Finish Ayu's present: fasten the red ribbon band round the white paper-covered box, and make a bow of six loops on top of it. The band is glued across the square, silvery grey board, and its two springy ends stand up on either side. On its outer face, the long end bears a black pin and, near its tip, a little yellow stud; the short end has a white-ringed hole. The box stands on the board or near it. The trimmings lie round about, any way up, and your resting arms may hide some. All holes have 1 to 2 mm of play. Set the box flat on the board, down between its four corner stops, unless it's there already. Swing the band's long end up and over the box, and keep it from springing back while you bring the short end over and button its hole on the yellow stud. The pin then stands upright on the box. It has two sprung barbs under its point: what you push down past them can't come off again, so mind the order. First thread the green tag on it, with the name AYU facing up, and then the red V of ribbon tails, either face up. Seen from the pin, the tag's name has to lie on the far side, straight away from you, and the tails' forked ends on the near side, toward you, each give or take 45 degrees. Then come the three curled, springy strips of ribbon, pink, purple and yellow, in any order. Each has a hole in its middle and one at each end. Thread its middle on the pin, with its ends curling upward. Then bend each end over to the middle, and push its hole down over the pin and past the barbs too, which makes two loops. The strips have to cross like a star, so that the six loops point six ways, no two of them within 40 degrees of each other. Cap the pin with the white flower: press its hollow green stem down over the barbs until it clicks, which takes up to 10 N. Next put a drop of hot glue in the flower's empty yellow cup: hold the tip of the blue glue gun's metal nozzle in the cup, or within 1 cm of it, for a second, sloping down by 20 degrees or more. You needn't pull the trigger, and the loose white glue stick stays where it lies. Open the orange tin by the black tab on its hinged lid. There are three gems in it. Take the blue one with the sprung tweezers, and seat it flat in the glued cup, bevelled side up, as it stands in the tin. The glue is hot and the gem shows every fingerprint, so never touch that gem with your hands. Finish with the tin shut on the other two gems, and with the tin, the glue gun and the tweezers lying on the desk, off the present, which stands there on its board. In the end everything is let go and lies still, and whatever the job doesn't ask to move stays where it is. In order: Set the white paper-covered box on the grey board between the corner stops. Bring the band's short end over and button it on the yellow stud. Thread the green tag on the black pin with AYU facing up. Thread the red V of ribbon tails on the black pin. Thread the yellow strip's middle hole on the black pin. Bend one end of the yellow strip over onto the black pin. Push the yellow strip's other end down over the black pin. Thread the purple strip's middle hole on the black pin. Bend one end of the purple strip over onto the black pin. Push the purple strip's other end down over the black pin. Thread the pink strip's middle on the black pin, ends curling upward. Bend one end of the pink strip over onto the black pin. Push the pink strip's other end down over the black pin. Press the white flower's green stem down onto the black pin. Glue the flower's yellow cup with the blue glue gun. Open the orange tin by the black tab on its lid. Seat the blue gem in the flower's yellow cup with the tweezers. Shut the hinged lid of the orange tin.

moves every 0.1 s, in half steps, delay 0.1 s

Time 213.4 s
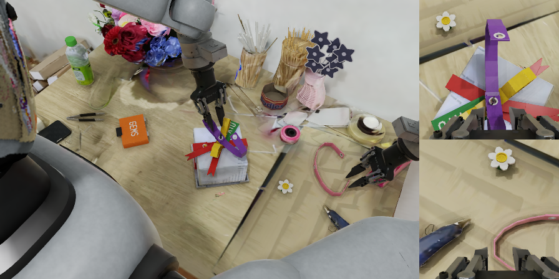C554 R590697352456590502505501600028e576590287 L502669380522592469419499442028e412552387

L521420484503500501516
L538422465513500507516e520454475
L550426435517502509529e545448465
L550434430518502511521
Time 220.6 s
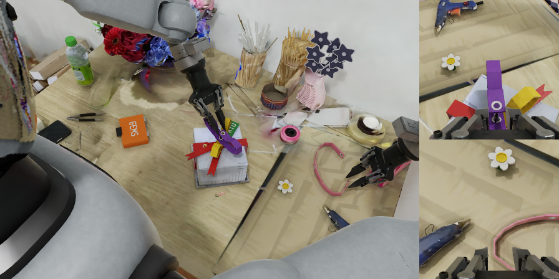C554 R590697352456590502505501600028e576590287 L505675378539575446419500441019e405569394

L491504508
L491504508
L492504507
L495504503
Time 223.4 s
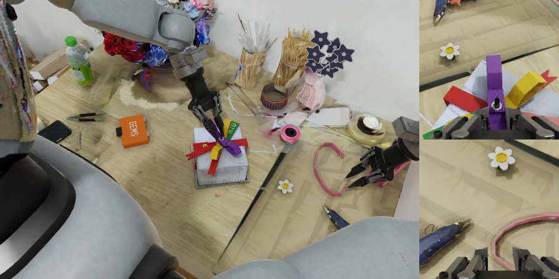C554 R590697352456590502505501600028e576590287 L505683379539575447419501441019e407573395

L495506498
L495506498
L495506498
L497504499
L497504499
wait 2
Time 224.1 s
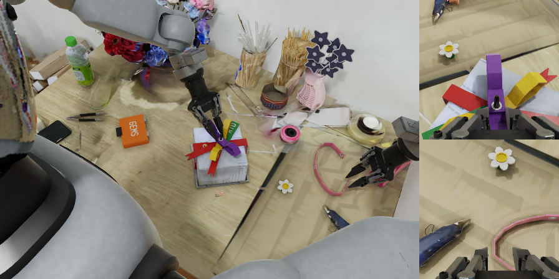C554 R590697352456590502505501600028e576590287 L504683379539575447419500441019e407573395

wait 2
L500500500500500500514
L500500500500500500509
L500498500500500500506
L504496500
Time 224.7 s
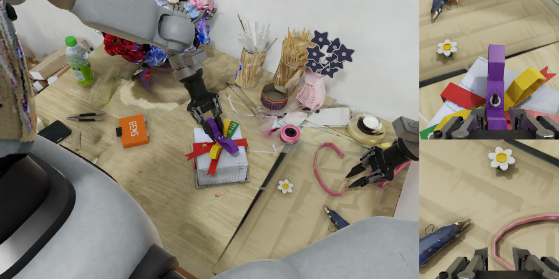C554 R590697352456590502505501600028e576590287 L504684379539575447419500441028e407573395

L504496500
L504496500
R495512498 L500490504
R492524498 L497482506
R489532493 L494480510
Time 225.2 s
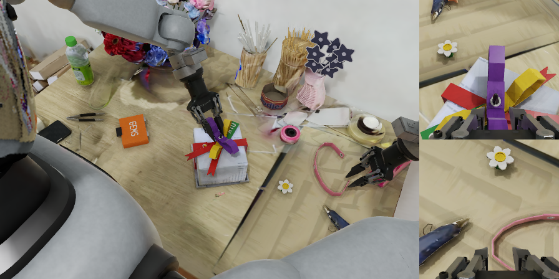C554 R590698352456590502505500600028e576590287 L504683379539575447419500441028e406573395

R491526492 L495484507
R492524493 L493480508
R491526496 L493474511
R490530494 L493472511
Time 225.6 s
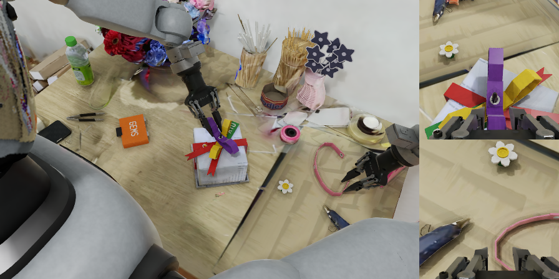C554 R589703352456590502505500600028e576592287 L502679381539575447419500441028e404571394

R493526495e503518489 L493476508
R497518495e505516488 L493476508
R496510500 L494474510
R502506499 L494470510
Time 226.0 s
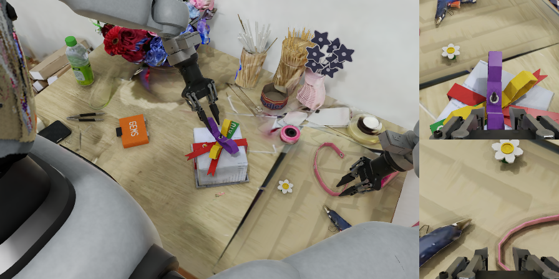C554 R587708351456590501504501600028e576596287 L500674383538575446419500441028e402568394

R502506499 L495470512
R500508500 L495472512
R498506501 L497482506
R498506501 L491484508499496498500
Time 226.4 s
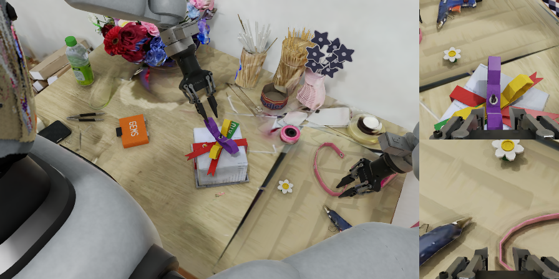C554 R587709351456590501505501600028e576597287 L499669385539575447419500441028e399566393

R499506503 L482484508499494498500
R498508501e502510492 L477482508499494498500
R498508501e503510489 L478482506499494498500
R498506501 L480486505
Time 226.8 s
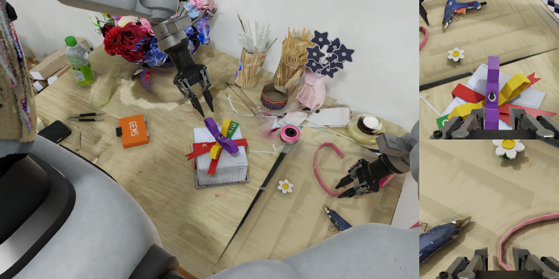C554 R587711351456590501504500600028e576598287 L495665387542574448422501438028e393565392

R502506499 L477492504501494497500
R502506499 L473496501501492497500e449506492
R500506500 L468498500499490498500
R500506500 L473494497498492497500
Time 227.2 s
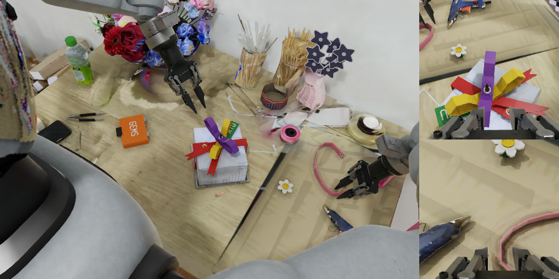C554 R587712351456590501505501600028e576599286 L490664388546574451425502433028e385565390

R498506501 L471494498500492496500
R498506501 L470498501501490497500
R498504501 L480500497
L482498496499496498500
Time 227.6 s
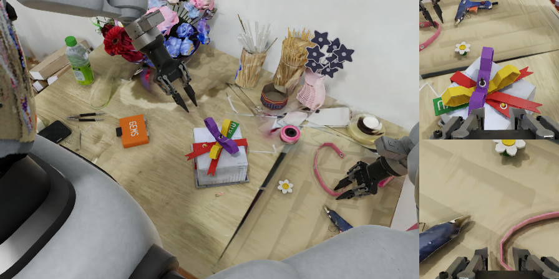C554 R587713351456590501505501600028e576600287 L486663389550573453429504429028e376566388

L477496499501492497500
Re504504491 L470498503501490497500
Re504504491 L471496498498492497500
L470498501498490497500
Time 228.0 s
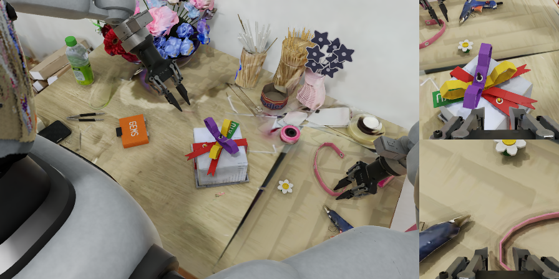C554 R586713351456590501504500600028e576601286 L481662389554572456433505426028e369566386

L470498501501490497500
R503500498 L480498497
R503500498499502498472 L483502498499496498500
R502500499502500499472 L478506501499492498500
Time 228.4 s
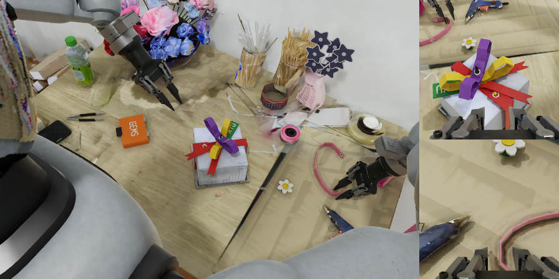C554 R587713351456590502505501600018e576601286 L476662390558571460438507422028e360569382

R497498502502500499482 L471510502498490497500
R498498504 L472508500498490497500
L471508502498490497500
L475506500499492498500
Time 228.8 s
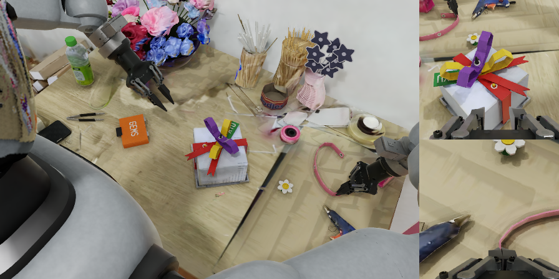C554 R587713351456590502505500600001e576600285 L470663391563569464444507417028e353572378

R501498502500496496499 L478510501497492499500
R503496501501492493499 L478512501496490498500
R503492501501492490499 L474516503498490497500e466528476
R503494498500492488499 L475516500498490497500
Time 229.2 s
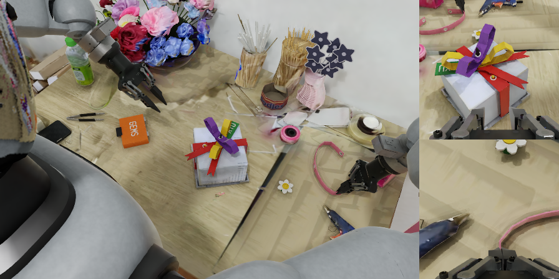C554 R587712351460592501502500600001e577599285 L466665391565568466449507414028e347575374

R502494496499492489499e507488487 L477516499496490498500
R501494497500492491499e507492487 L477516499497492499500
R497494502 L485510502
R501494502502496495499 L485508502499494498500
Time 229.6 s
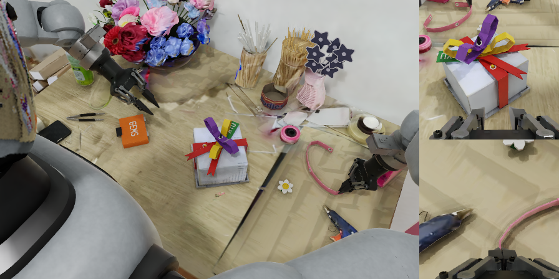C554 R588711351466594499496500600002e578595283 L461669392568566470455506411028e341581369

R505494502501494490499 L479512503498492497500
R503492498499492489499 L475518500496490498500
R502494496499492489499 L478516501498490497500
R503494498501492490499 L476516502498490497500
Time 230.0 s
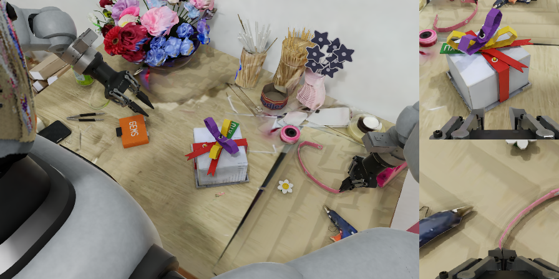C554 R589710352472596498492500600002e578593283 L457671393571565473460506408028e337584365

R502494499501492490499e505494488 L476514502499490498500
R502498496499496494499e504500491 L487508501
R497498499500496496499 L486508499498494497500
R502498499502494492499 L480512502498492497500
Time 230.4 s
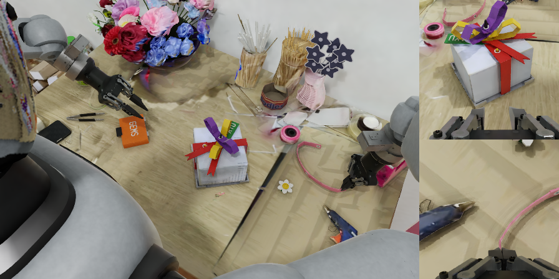C554 R590709352478598497487500599001e579591281 L453673393574564477466505406028e333589359

R502496499503492489499 L474516503496490498500
R502496496501492490499 L476516502497492499500
R502498496501492490499 L474518503497492499500
R505498497501492490499 L474518503496490498500
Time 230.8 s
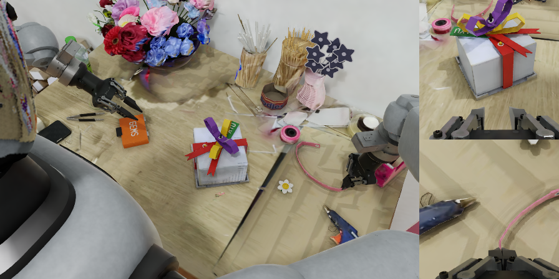C554 R590708352486599498481499598001e579588280 L448676394576562481472504404028e329594353

R502500495501494493499 L483512503499492498500
R502500496502494495499 L483510503499494498500
R505498497502494492499 L480510502498492497500
R505498497501494490499 L474516503498490497500
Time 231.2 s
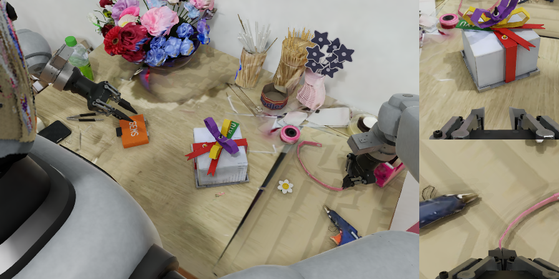C554 R591707352492600499476499597001e580586279 L444679395578560484478503403028e326597348

R501498497501492490499 L473516506499490498500
R502498496503492489499e505498484 L474514508499490498500
R502498496504492491499e506498483 L473516506496490498500
R497498499502496496499 L483512503497494499500
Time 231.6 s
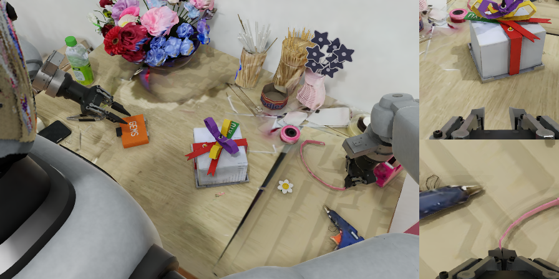C554 R592707352499600500472500596001e580585277 L439681395580559489484503401028e324601343

R500498500502494495499 L483512503499494498494
R504498500502492492499 L481516504501492497494
R501498497504492491499 L475522505501490497500
R502498496504494491499 L477520504498490497500
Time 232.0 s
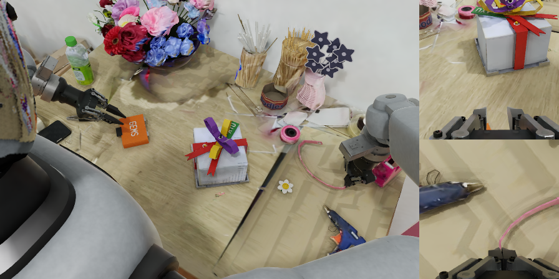C554 R593706353504600503466499594002e580584275 L435684396582557493490503401023e323603338

R502500496504492491499 L474522503498490497500
R503500498504492491499 L475522505499490498500
R500500496502496495499 L483516503499494498500e497498490
R501500497502496495499 L485514502499494498493
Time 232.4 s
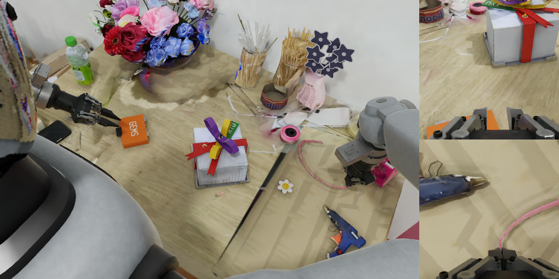C554 R593706353510599505462499592002e581583273 L431688397583556498496502400023e321605334

R505498497504492491499 L480518505499492498493
R504498495504492491499 L477522504499490498495
R502500495505492493499 L475522505499490498500
R502500499505492493499 L476522502500490496500
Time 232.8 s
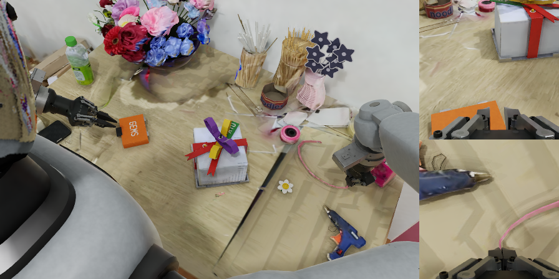C554 R594705353515599509457498590002e581582272 L428691398584555502501502400016e321605331

R502500496504492491499 L474524503500490496500
R501500497503494494499 L482518501499494498500
R500500496504496495499 L484514504499494498493
R503498498505494493499 L482516505501492497493
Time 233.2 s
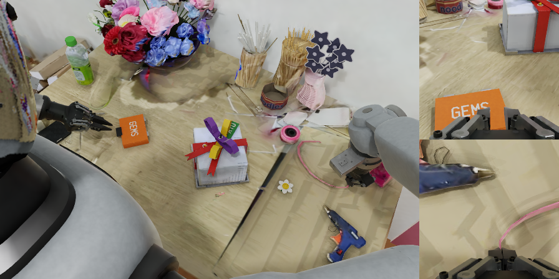C554 R595705353520597513453498588002e582581270 L424694399585552507507502400014e320607327

R502500496505492493499 L477522504499490498495
R501500497505492493499e504506482 L477520504499490498500
R502500496504492491499 L476520507500490496500
R499500498505492493499 L475522505500490496500
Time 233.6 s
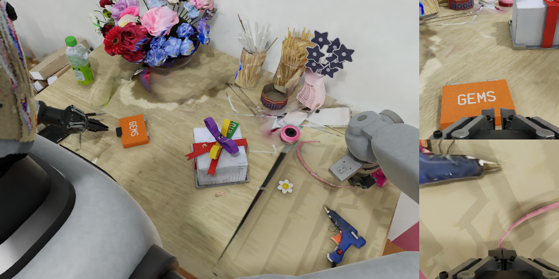C554 R596704353526595518448498585002e582581267 L420698400585550512514501401008e320609324

R496500498502494496499 L484516504499492498500
R500502496504496495499 L486514503499492498493
R503500498508494493499 L482514505501492497493
R502502495506492494499 L475522505500490496500
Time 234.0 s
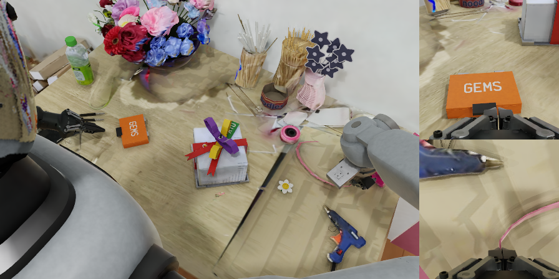C554 R597704354529593523444497583002e583581265 L416701401585549517519501402000e320611322

R502500496505492493499 L476520507500490496500
R502500499507492492499 L475522505499490498500
R500500496508492493499 L476520507499490498500
R499502494503494498499 L486514503501494497500
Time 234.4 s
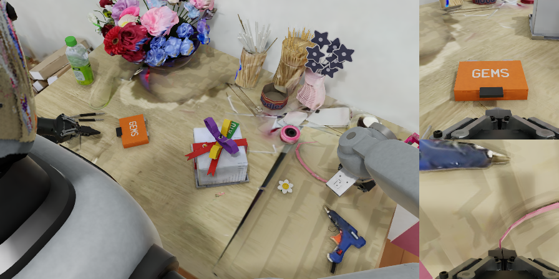C554 R597703354532590529439497579002e583581262 L412705402585547523526500403000e320613319

R503500498508488491499 L494506501
R508496502519480480499
R505504493521476481499
R501508490522476485499
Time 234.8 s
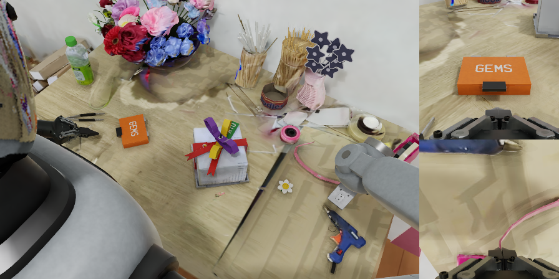C554 R600702356538582544428495570002e584582256 L411706402585547524527500404000e320614318

R504506491522476485499e502524443
R504506491522476485499e502528446
R506510490524478489499
R508510493525478488499
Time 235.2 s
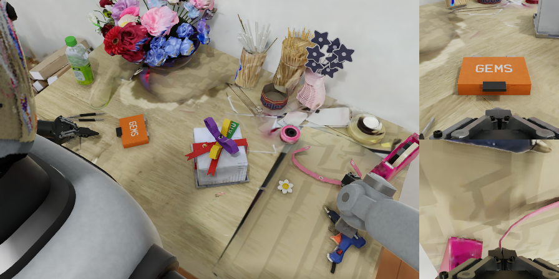C554 R601701357536567565416493554002e584587247 L411706402585547524527500404000e320614318

R515516489525478488499
R515520489525476491499
R518520487525478491499
R519520489525478488499
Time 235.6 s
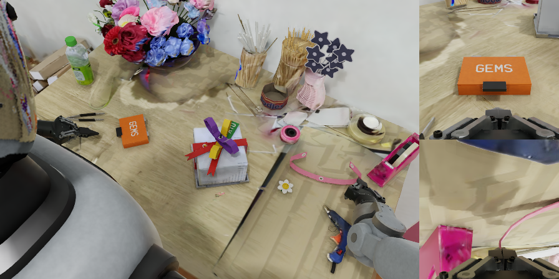C554 R603702358527549583407490536002e584592242 L411706402585547524527500404000e320614318

R512518489512488493499e497536486
R508514491e497520483
R504496502503500501515
R502498499502500499515
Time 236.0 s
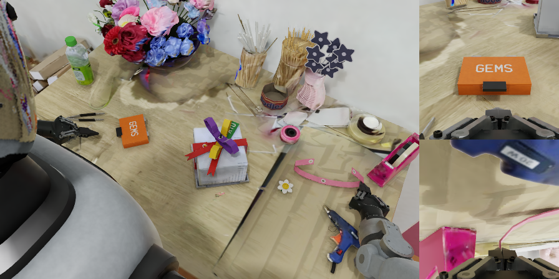C554 R604705357524544587405491531002e583597241 L411706402585547524527500404000e320614318

R501500497500500500512
hold
hold
hold
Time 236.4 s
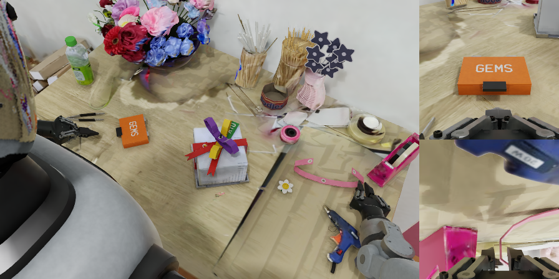C554 R605705356524544587405491531015e583596240 L411706402585547524527500404000e320614318

hold
R496494489
R493490479
R493492476
R494490478500500500508e492502458
